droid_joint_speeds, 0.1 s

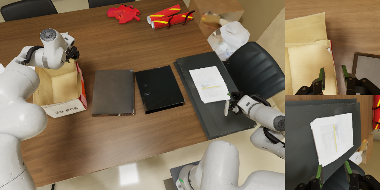R joints 56 -49 -130 -132 -122 191 -50, 358 -666 178, 70 -5 -71, 71 -5 70, 50. L joints 9 54 -20 -70 29 141 -23, 845 231 227, 37 3 -93, 7 -100 0, 41. Camera 53 -45 1070, 45 -11 -88, -24 -97 0

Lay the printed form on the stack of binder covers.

[-0.01, 0.03, 0.00, 0.00, 0.02, 0.00, -0.01, 0.43, 0.00, 0.00, 0.00, 0.00, 0.00, 0.00, 0.00, 0.54]
